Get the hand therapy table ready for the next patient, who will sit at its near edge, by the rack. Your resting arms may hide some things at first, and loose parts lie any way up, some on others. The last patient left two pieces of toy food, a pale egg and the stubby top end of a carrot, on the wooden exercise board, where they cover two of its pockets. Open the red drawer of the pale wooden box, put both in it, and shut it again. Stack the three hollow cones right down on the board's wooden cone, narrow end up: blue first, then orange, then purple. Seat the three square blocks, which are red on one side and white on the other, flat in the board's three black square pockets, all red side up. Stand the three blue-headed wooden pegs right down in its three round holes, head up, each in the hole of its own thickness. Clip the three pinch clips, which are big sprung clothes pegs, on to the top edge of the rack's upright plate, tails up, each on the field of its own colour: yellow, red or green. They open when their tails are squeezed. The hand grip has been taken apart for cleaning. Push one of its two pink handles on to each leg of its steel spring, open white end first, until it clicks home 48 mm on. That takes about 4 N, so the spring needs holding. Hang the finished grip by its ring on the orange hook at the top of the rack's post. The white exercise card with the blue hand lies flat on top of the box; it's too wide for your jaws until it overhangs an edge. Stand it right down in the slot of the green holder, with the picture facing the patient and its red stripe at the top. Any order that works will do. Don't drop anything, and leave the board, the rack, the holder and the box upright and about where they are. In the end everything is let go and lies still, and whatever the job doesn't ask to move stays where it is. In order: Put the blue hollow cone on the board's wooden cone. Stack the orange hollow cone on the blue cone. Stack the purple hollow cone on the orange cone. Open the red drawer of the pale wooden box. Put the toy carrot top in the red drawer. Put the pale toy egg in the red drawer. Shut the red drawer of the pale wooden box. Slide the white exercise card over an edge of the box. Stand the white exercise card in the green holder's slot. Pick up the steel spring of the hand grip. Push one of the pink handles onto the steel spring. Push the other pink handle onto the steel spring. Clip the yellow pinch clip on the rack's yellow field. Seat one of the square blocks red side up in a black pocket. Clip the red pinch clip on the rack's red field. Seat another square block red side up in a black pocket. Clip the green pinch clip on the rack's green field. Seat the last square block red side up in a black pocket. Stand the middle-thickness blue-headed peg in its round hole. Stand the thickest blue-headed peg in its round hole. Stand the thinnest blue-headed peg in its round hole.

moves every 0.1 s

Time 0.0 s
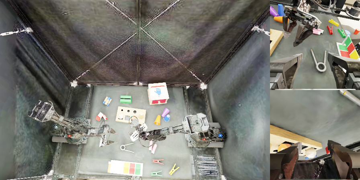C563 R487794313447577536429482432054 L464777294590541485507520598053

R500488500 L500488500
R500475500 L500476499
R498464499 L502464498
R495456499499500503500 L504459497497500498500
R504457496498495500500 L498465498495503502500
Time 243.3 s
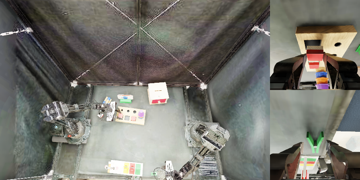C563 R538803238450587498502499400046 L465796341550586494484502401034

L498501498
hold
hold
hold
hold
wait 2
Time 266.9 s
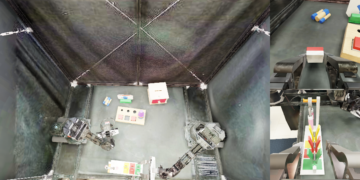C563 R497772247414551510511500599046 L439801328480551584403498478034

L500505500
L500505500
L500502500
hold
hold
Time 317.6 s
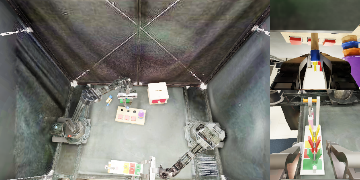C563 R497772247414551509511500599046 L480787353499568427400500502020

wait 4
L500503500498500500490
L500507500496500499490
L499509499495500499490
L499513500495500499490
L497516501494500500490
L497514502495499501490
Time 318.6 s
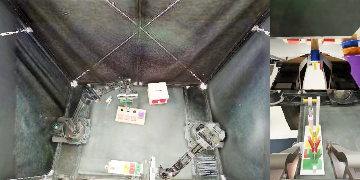C563 R497772247414551509511500599046 L480787352500565424400503502020

L497511502496500501490
L497510501497500501490
L497509501
L498508502
L498508502
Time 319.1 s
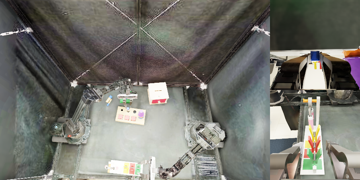C563 R497772247414551509511500599046 L480789352500563423400502502020

L498506501
L499503501
L499503501
L499502502
L499502502
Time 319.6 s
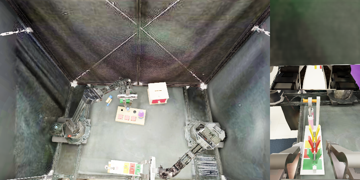C563 R497772247414551509511500599046 L480790352499562422400502502020

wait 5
L499500501
L499501502
L499504502
L499507502
L499506502
L499506501
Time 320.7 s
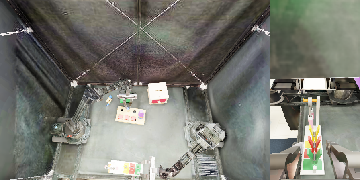C563 R497772247414551509511500599046 L480792353499562422400502503020

L499508501
L499507500499499501490
L499507501
L500508500
L499507500
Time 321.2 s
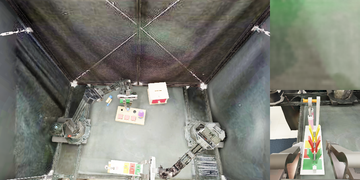C563 R497772247414551509511500599046 L480794353500562422400502502020

L499506499
L499506499
L499506499
L499506499
L499506500
L499506500
L499506500
L499506500
L499506500
L499506500
L499506500
L499506500500500501516
L499506500500500501516
L499505499500500501513
L499505499
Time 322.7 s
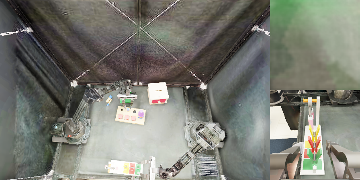C563 R497772247414551509511500599046 L480794353500562422400502502034

L499505498
L499505498
L499505499
L499499500
L499494501
L499480505
L501468506
L494464508504506496506
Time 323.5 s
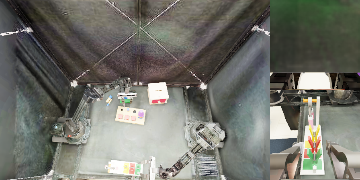C563 R497772247414551509511500599046 L478790357499562422400500502035

L488463509508511491506
L479470513509513490500
L473477517509512490500
L471485516507510492500
L469490515506508493500
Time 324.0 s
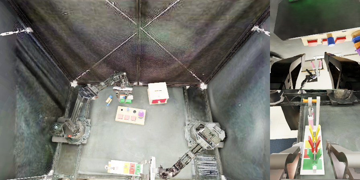C563 R497772247414551509511500599046 L467782365495571430403512519040

L468494515506508494500
L469496515506508494500
L469499515506508494500
L469502515506508494500
L470502515506508495500
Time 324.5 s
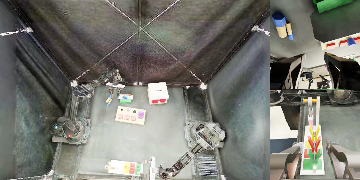C563 R497772247414551509511500599046 L453784375494577436407519531040

L470507514506508494500
L470510514506509493500
L472511513506509494500
L477514508507509494500
L484515503507509493500
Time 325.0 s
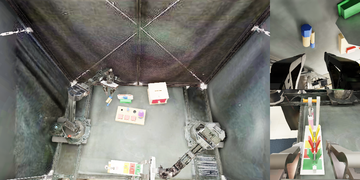C563 R497772247414551509511500599046 L439791383494583444414524544040

L490515500506508494500
L493512499505507495500
L496506497503505497500
L499504495502503498500
L501504494
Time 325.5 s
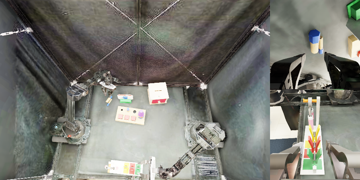C563 R497772247414551509511500599046 L436797384494586449418525551040

L502504494
L502504494
L501504493
L502505493
L501506493
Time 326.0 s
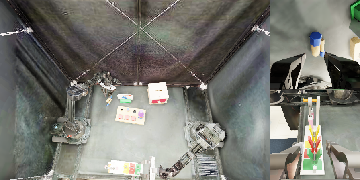C563 R497772247414551509511500599046 L436800383495586450418525552040

L502504493
L501503493
L501501494
L502501493
L502501494
L502501493
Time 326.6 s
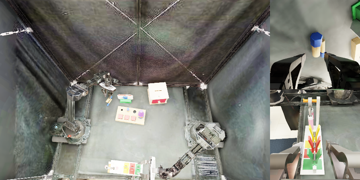C563 R497772247414551509511500599046 L435800383495586450418525552040

L502500495
L502500496
L502499498
L502499499
L502499499
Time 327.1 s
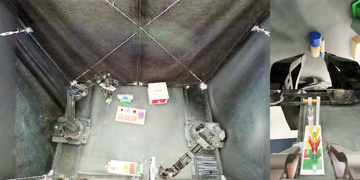C563 R497772247414551509511500599046 L435801382494586449419526552040

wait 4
L501502501
L500505500
L500507501499499500500
L500509500
L499511499
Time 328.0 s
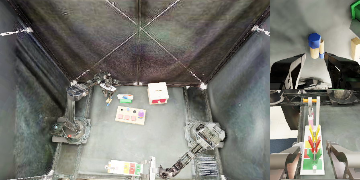C563 R497772247414551509511500599046 L436802382495586449419526552040

L499511499
L499512499498499502500
L498513499498499502500
L498513500
L499509500
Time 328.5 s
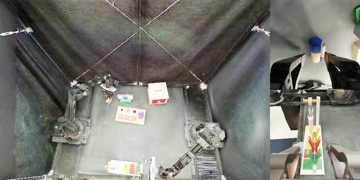C563 R497772247414551509511500599046 L436805382495586449419526552040

L499507500
L499506499
L499506499
L499505499
L498505499
L499503500
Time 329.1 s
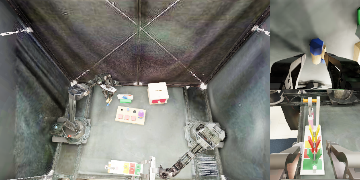C563 R497772247414551509511500599046 L436806382494585448418526552040

L499502500
hold
hold
hold
L500500500500500500460
L500500500500500500460
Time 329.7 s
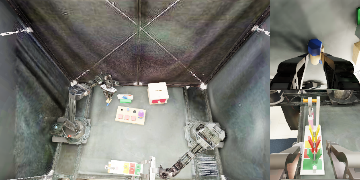C563 R497772247414551509511500599046 L437806381495585447418527551024

L499500502500500500474
L498501502500500501479
L498502503500500500479
L498501503501500500479
L499501502
L498501502
L499501502
L498501502
L499501502
L499501502
L498501502
L498501503
L499501502
L499501502
L499501502
L498501503
L499496502
L498491502
L499484502
L499477503
L508460500506503496490
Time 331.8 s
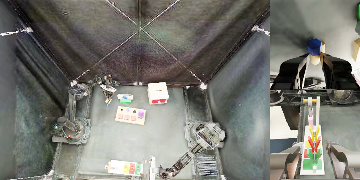C563 R497772247414551509511500599046 L436803380493584447418526552021

L517445497511505492490
L525448492514505487490
L528459487514504484490
L524472487513500482490
L521478489512498480490
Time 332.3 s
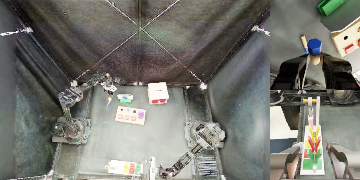C563 R497772247414551509511500599046 L445787378509593464425530559021

L520481490512496480490
L521483490512496480490
L523483489513496480490
L525484488513496480490
L527484486513496480490
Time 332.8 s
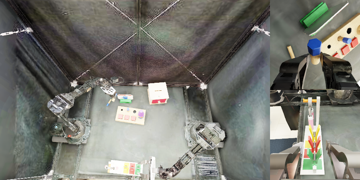C563 R497772247414551509511500599046 L453781374537591482431540560021

L528485485514496480490
L530486484514497481490
L532487484515497482490
L535488482515496482490
L537489481515496483490
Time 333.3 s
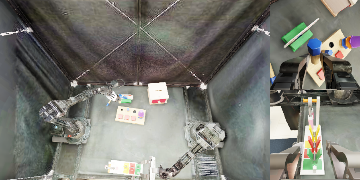C563 R497772247414551509511500599046 L467777368561579504439544566021

L538491480516496485490
L538494480516495487490
L526496485511496491490
L526499485512495493490
L528502486514493494490
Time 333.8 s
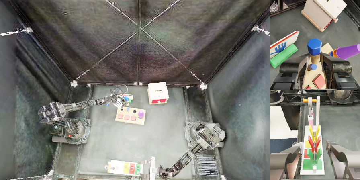C563 R497772247414551509511500599046 L481774361572565525440540570021

L522504487510496497490
L521509485511495500490
L521512489513490501490
L523514486515487503490
L524512485516487504490
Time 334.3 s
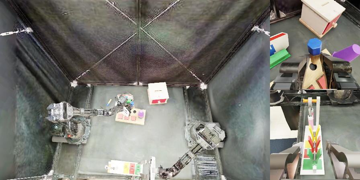C563 R497772247414551509511500599046 L491779355568557546432525569021

L517513491517486506490
L512514494516485507490
L506514496515485508490
L503513497514485508490
L501508498510490506490
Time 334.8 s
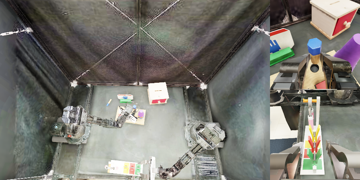C563 R497772247414551509511500599046 L494786353549551571417503555021

L501507498505496503490
L501505499
L500506500
L500506499
L499507499
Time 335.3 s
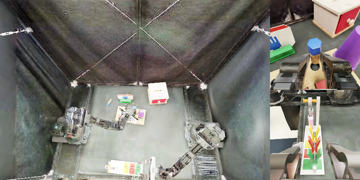C563 R497772247414551509511500599046 L494789353546550573415501553021

L498508500
L497508499
L497506499
L498503499
L498502499
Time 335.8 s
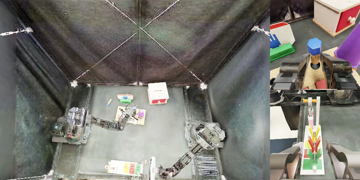C563 R497772247414551509511500599046 L494790353546550573415501553021

L498501499
L498502499
hold
hold
hold
hold
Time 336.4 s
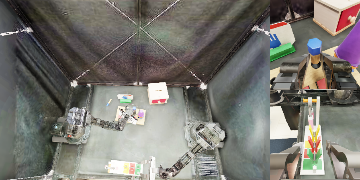C563 R497772247414551509511500599046 L493791352546549574416500554021

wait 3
L500503500
L500506500501500501490
L500508499
L501507499502500501490
L501507499
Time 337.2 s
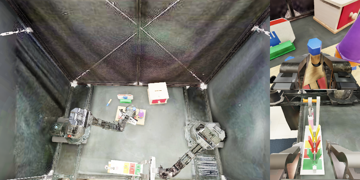C563 R497772247414551509511500599046 L493794352546549574415498553021

L501504500
hold
hold
L502499500
hold
hold
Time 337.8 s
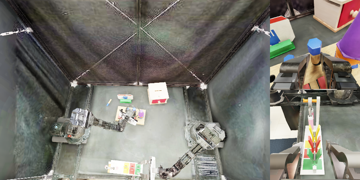C563 R497772247414551509511500599046 L493795352546549575416497553021

L502498500
L502498500
hold
L501498500
hold
L501498500
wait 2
L501500500
L502500500
L501503500
L501506500
L500509500
L499510500
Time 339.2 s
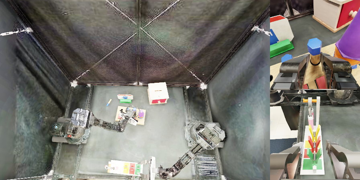C563 R497772247414551509511500599046 L494796352546548575415498553021

L499511500
L499513500
L499512500
L500500500500500500490
L500500500
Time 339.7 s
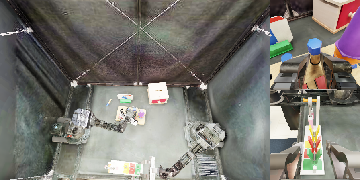C563 R497772247414551509511500599046 L494796352547546575415499553021

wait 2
L500495500
L500488500
L500489500
L501490501
L501493500
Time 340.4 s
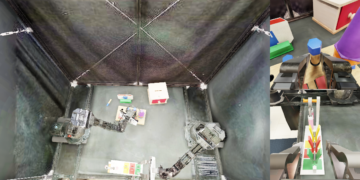C563 R497772247414551509511500599046 L494794352546547575415498553021

L500495500
L501494500
L501494500
L500496500
hold
hold
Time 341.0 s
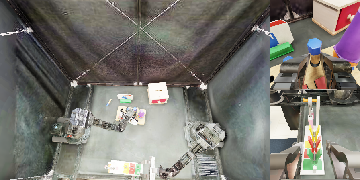C563 R497772247414551509511500599046 L494793352547547575415499553021

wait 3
L499503501
L498506502500500502490
L498509503
L498508503
L498508503
L497508503
L498507502
L497508502
L497507502
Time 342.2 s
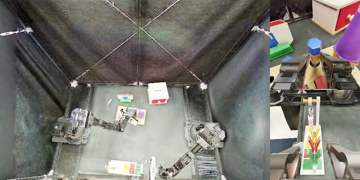C563 R497772247414551509511500599046 L494793352547547575416498554021

L497507502
L498504501
L499503501
L499502501
hold
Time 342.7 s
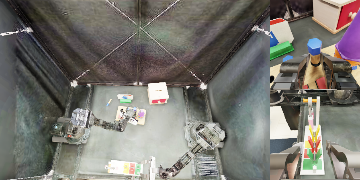C563 R497772247414551509511500599046 L494795353546547575416497554021

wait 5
L500500499
L500500499
L500503499
L500506500
L500509499
L500509499
L499511499
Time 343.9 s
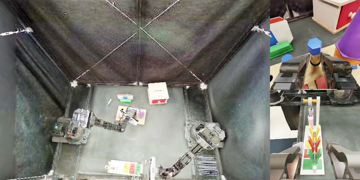C563 R497772247414551509511500599046 L495795353547546576416498554021

L500500500500500500490
L500500500
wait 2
L499495500
L500488500
L500488500
